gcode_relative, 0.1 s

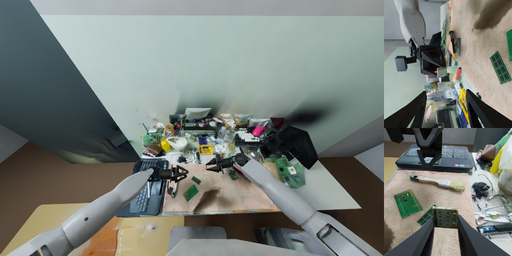R 458 -44 120, -5 93 -37, 100 7 4, 29. L 405 96 136, 9 -97 -22, -5 21 -98, 51. Base. Camera 157 59 801, 69 0 -72, 0 -100 0

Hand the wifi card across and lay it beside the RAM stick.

T1 G91 G1 X-7.3 Y4.3 Z3.3 A3.9 B0.5 C-0.3 S17.4
T2 G91 G1 X7.2 Y-6.9 Z3.9 A-3.4 B-1.4 C-0.1 S55.5
